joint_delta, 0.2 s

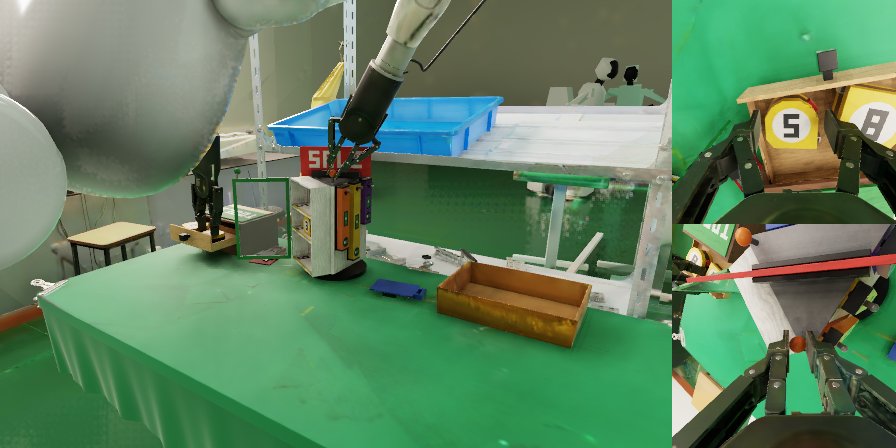R joints 141 -56 -108 79 -49 -64 104, 400 -32 254, 4 51 -86, 38 -80 -46, 16. L joints -129 48 116 -76 76 76 77, 346 303 84, -8 -3 -100, 27 96 -5, 60. Camera -435 -534 422, 82 49 -28, 51 -86 0

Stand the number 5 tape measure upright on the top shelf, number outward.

R500500500500500500500499 L507500501502503493501501
